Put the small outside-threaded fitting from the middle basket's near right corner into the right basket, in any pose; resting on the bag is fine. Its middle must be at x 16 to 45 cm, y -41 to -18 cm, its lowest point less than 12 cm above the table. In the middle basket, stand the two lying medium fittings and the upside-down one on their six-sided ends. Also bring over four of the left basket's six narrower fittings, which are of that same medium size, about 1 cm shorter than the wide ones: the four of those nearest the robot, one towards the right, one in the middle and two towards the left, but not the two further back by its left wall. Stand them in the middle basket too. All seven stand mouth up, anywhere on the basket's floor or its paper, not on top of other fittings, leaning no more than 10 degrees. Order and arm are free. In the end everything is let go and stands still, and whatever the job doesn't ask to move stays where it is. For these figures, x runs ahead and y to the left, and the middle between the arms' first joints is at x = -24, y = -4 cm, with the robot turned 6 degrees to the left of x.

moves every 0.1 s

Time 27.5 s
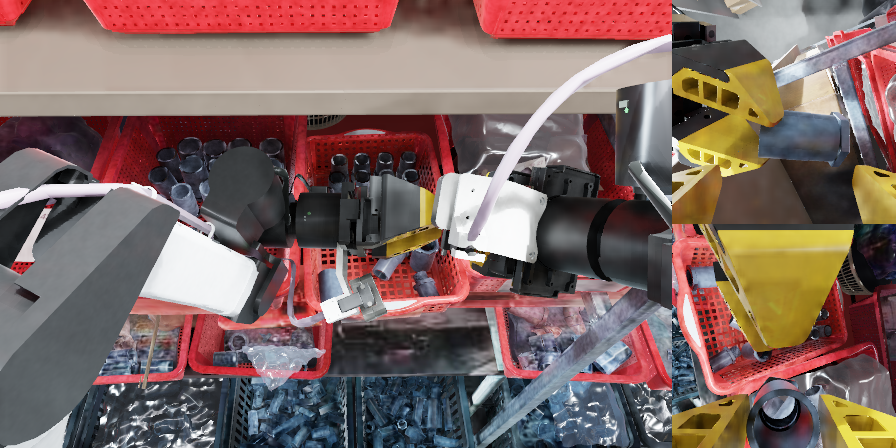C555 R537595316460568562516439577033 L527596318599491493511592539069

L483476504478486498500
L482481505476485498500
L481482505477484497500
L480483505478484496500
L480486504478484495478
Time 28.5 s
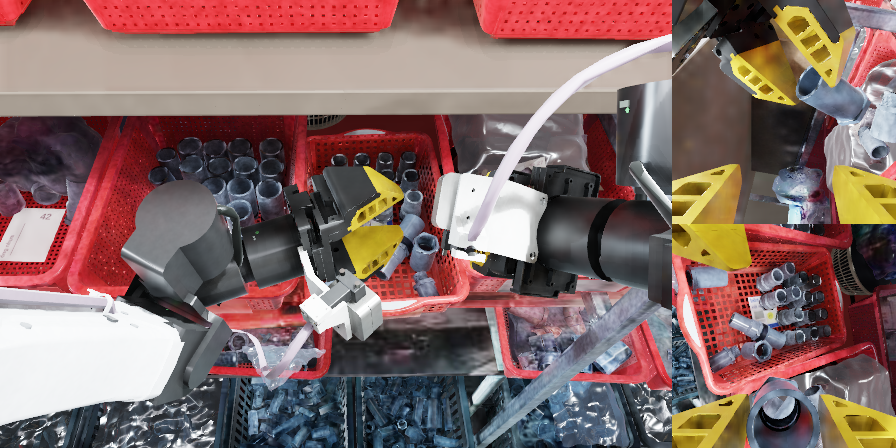C555 R537595316460568562516438577033 L515590316594494534512598486048

R495507502499503503490 L475498498478484492500
R490514505499506506490 L474500498478484492500
R482527508497512511490 L472503497479483491500
R477537511494518515490 L472504497480483491500
R476544513490521517490 L470508496479482490500
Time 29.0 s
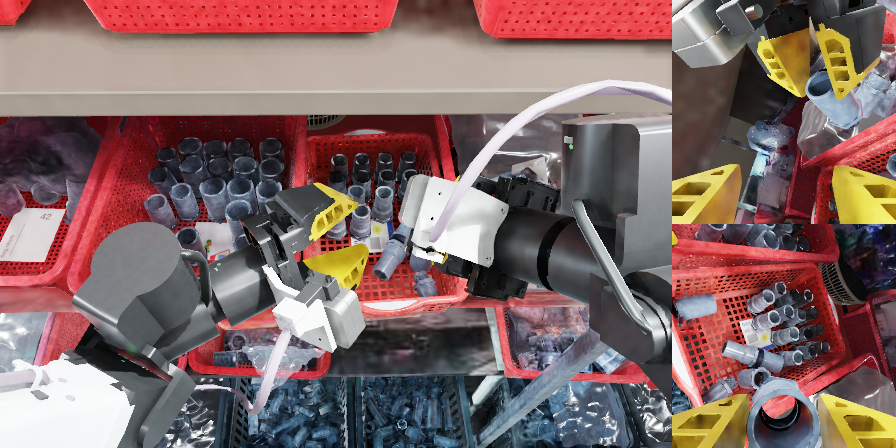C555 R528601319457560568529438573033 L505593313584499554524590464048

R478548515487523518490 L469509495479482489500
R478536524488524519490 L471509494482484489500
R476523532490524520490 L474509495484485490500
R476522534489523519490 L483509498489490493500
R477522535487522518490 L490507500492494496500
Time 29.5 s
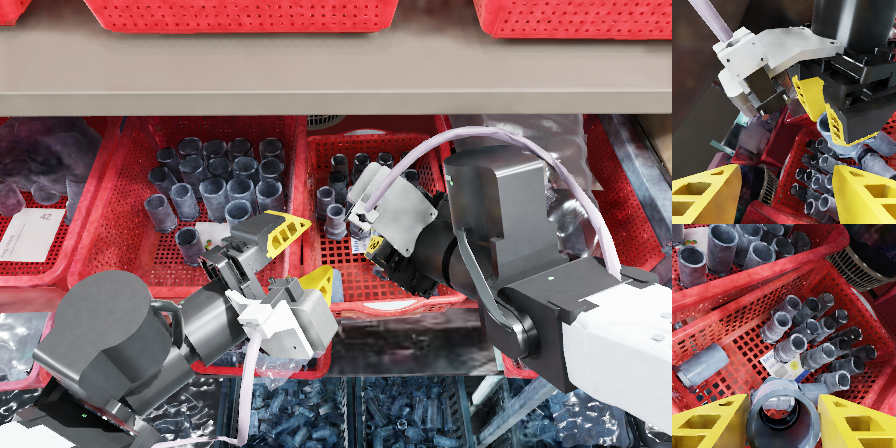C555 R516615328460560569558459570033 L496598311573504568539579453048

R476517538486522517490 L496504500496497497500
R474512540486521517490 L498502499497499498500
R475504543484519514490 L499501498
R477501543480517511490 L499501497
R481497540482513509490 L499500497
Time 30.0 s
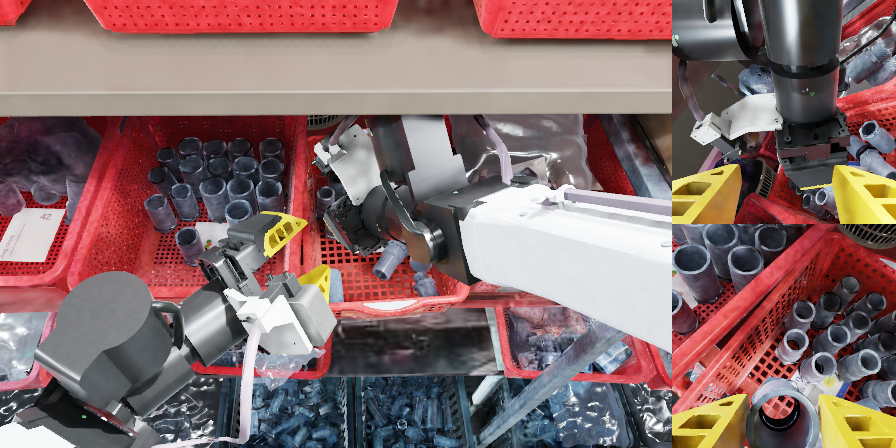C555 R506622341465572560577486562033 L495599311571505570541578453048

R483496536486510507490 L499500497
R492513519489507504490 L499500498
R498527507492504502490
R501526501494502501490
R502519501496501500490
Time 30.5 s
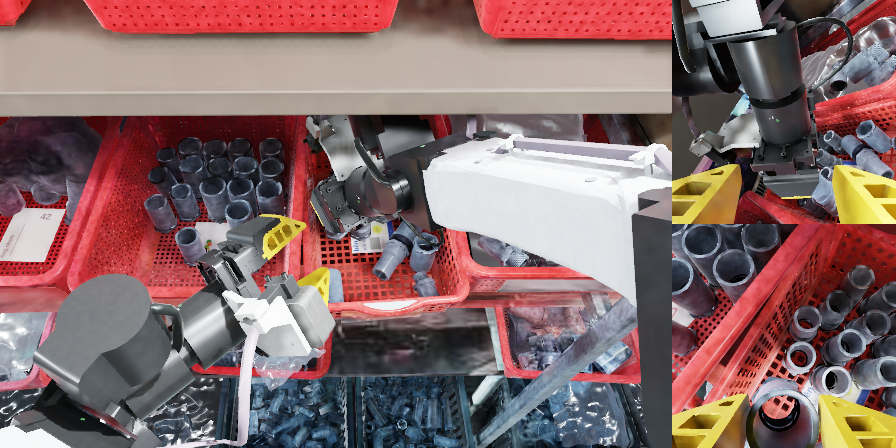C555 R503626346467578553582496557033 L495599311571506570542577451048

R503513500497501500490
R503511501
R503511501
R503511501
R502510500
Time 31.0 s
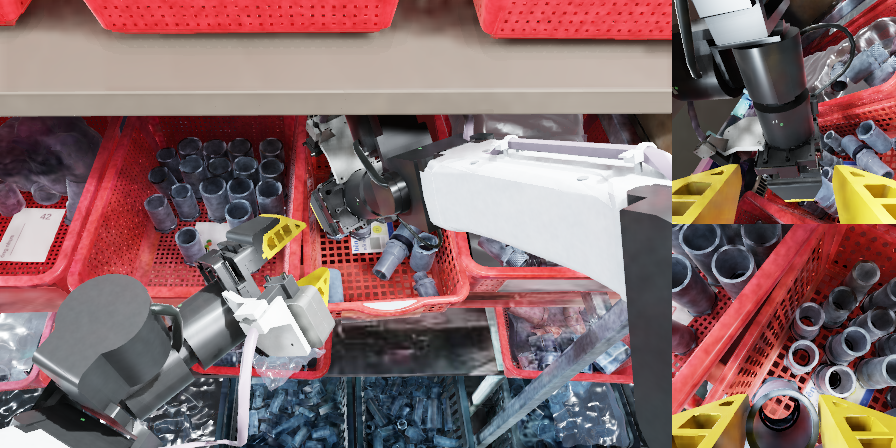C555 R503628345467579552582497557033 L495599311571505570542577451048

R502507500
R501503500
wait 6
R498493507501500501490
R495486514502500501490
R494489514501499500490
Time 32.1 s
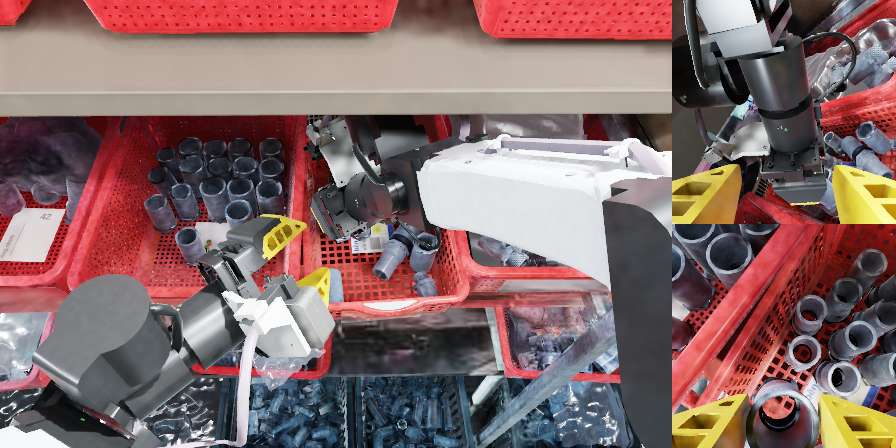C555 R503630346468580550582498557033 L495599311572505570542577451048

R493490514500499500490
R495496510499499499490
R496502508499499499490
R499513501498499499490
R502522494497499498490
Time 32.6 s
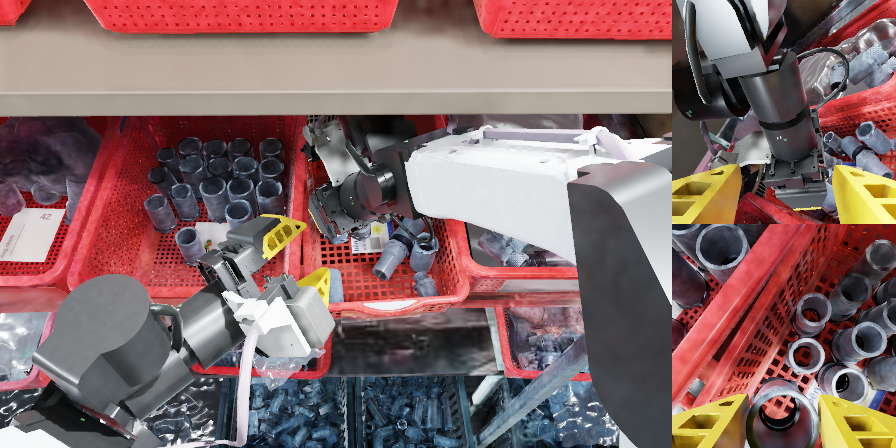C555 R502633347469583546582499557033 L495599311572505570542577451048

R502522495
R503523494
R501520497
R501517499
R501515499
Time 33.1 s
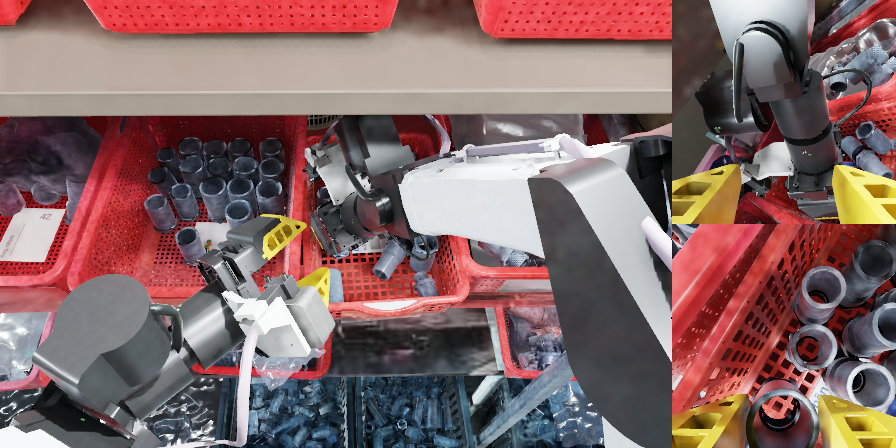C555 R502642346469584545582499557033 L495599311572505570542577451048

R501515499
R501512499
R500511499
R500506499
R500503499
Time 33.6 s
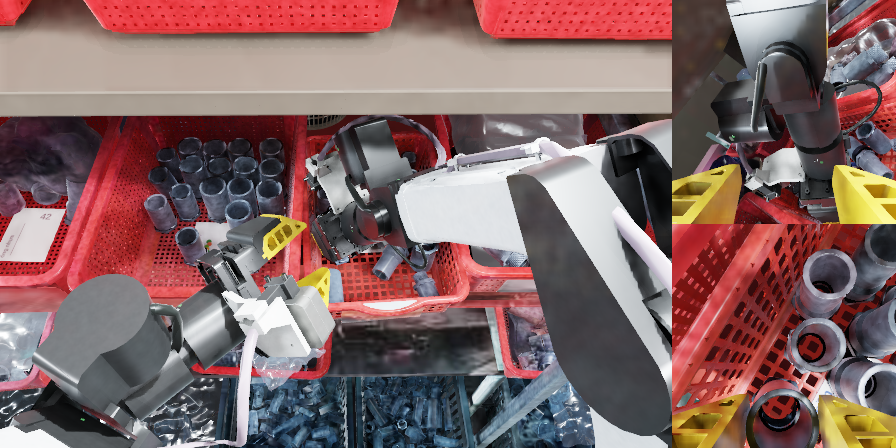C555 R502646346470584545582499557033 L495599311572505570542577451048

R501503498
R501503498
R501503498
R501503498
R501503498
R501502498
R501502498
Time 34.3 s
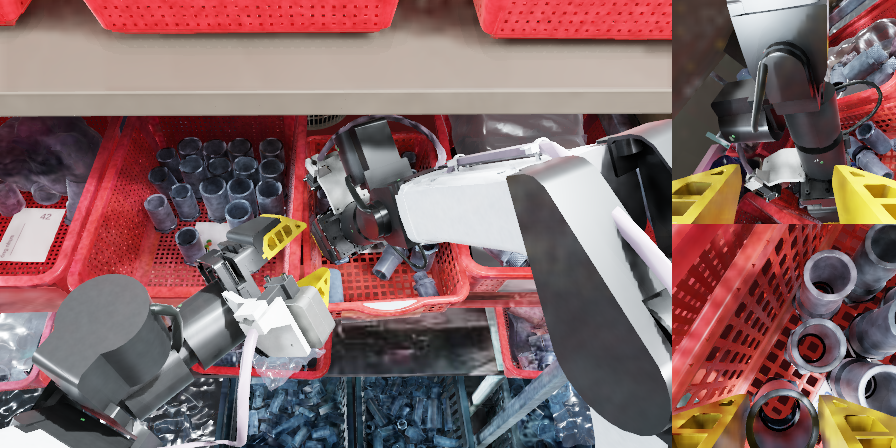C555 R502646346469584545582499557033 L495599311572505570542577451048

R501502498
R501502498
R501502498
R501502498
R501502499499500500514
R501502499499500500509
R501502499499500500508
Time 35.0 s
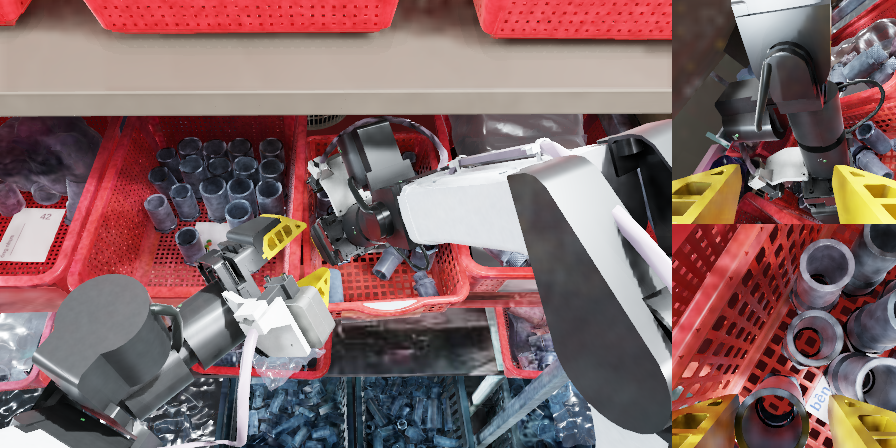C555 R504647345470585544582499557043 L495599311572505570542577451047

R497499500
R496494503
R496493504
R497493504
R497493504
R497493504
R498493505
R498493505
R498494505
R498494504
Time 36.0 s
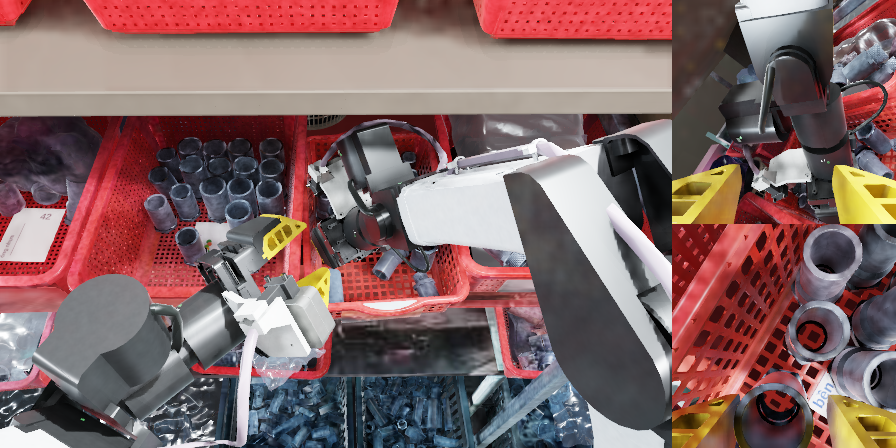C555 R503648345470585543582499558042 L495599311572505570542577451047

R498495503
R499496502
R499496502
R500497502
R500497501
R500498500
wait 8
R496483508504500501500
R493469516507500503500
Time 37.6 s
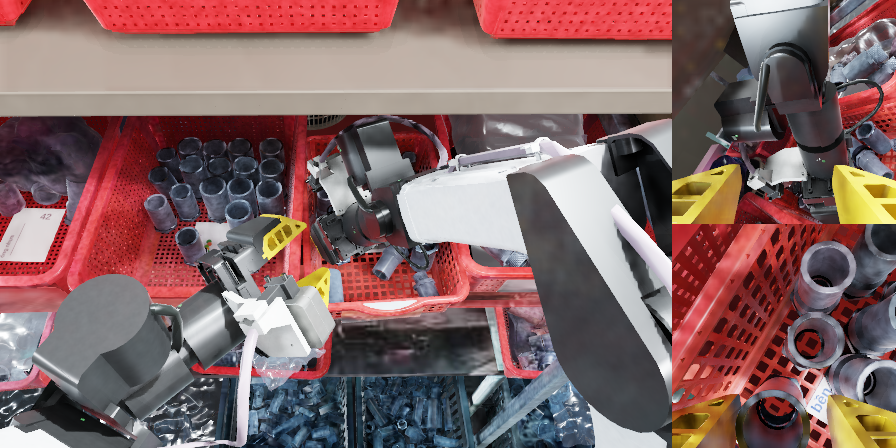C555 R503645347469584545582499558042 L495599311572505570542577451047

R493465516506500503500
R495468511504500501500
R499471502
R503471497501501500500
R515478482 L506495507498497497500
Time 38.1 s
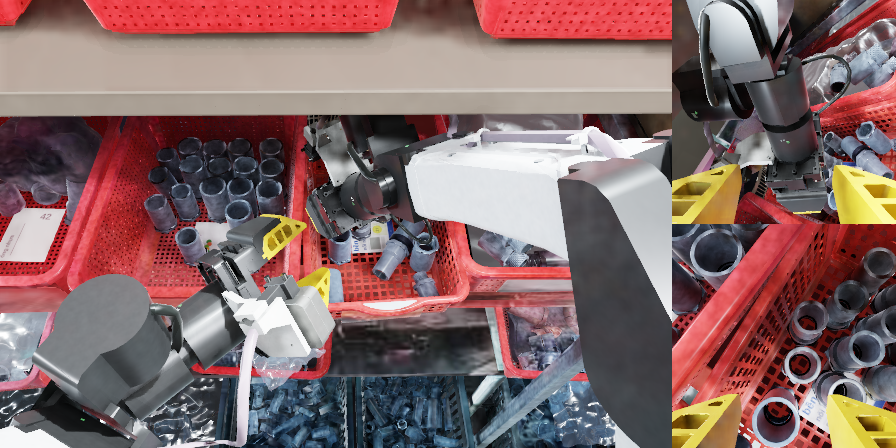C555 R502632348467581549582498557042 L495599311572505570542577451047

R526486469502502501500 L511490514495495494500
R538491452503502502500 L515496519488491491500
R548494448504503503500 L516503523482489490500
R549491448505503504500 L514511522478487489500
R546489451507503505500 L512512522477486489500
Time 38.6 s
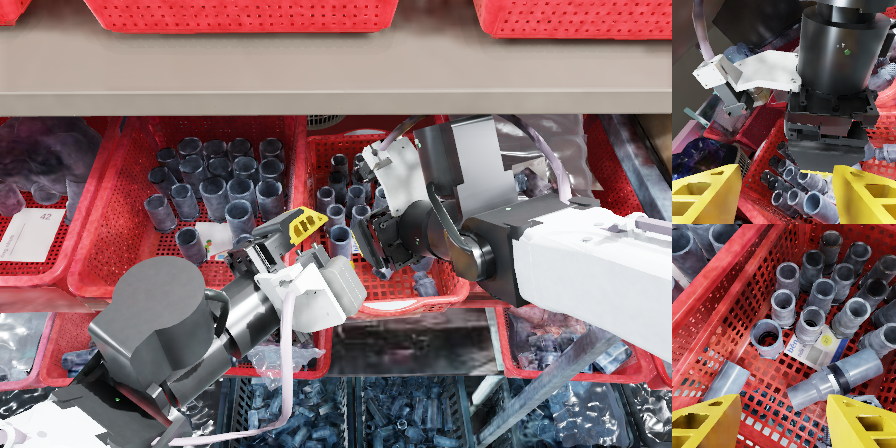C555 R518621331465572560584497553042 L501602315566514573551564442047

R544490451507502505505 L513511522478485488500
R544494449506502505505 L513510522478485488500
R542494449506501505500 L513511521478485488500
R540495450506500505500 L513510521478485487500
R539496450506499505500 L515510520479485487500
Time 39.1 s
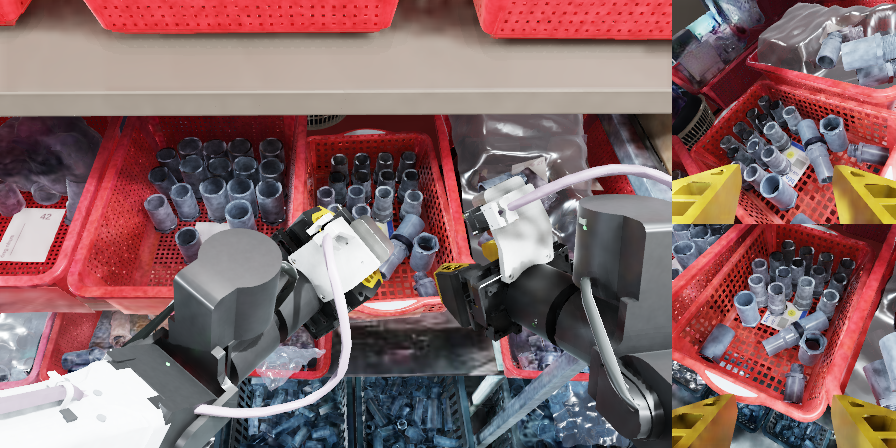C555 R539611312465558573589495546047 L506610320556531576566539436047

R537497450506498505500 L516511519479486487500
R530497455506497505500 L516511518479486488486
R522498460506495505500 L516511518478486488486
R516490469507493504500 L517511518479486487493
R513484476508492502500 L518510518479486487500
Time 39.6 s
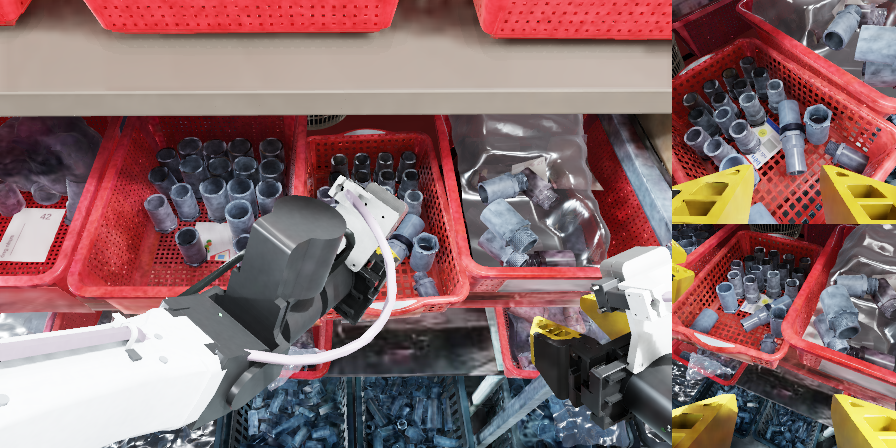C555 R556606296469549581592496538047 L511618325548549573579512440034

R502494485505491503500 L518512516479486488500
R493502493503490503500 L519512515479486488500
R490508496500492504500 L519512515480487488500
R493510497498495504500 L519513514479487488500
R496512498496498505500 L519514513479487488500
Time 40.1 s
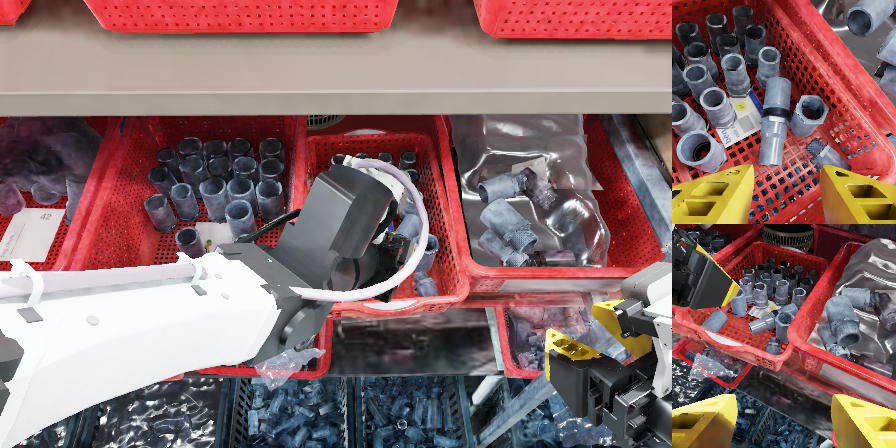C555 R556604293463544582589492545047 L516625329542564564588488454034

R497513498495499505500 L520514513479487488500
R498513498495499505500 L520514512478488488500
R498513498495499505500 L519515511478488488500
R498511498495499504500 L519515509478488489500
R498508498497500503500 L517515509477488489500
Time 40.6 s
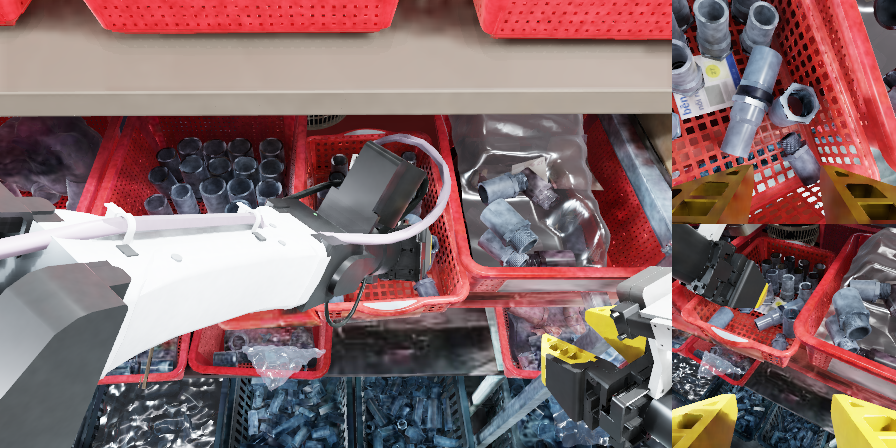C555 R555606293461546580589496546047 L522632330541577549591469474034

R499504499 L515516508477488490500
L514515508477488490500
L513515506476488492500
L512514505476489493500
L511511504476489494500
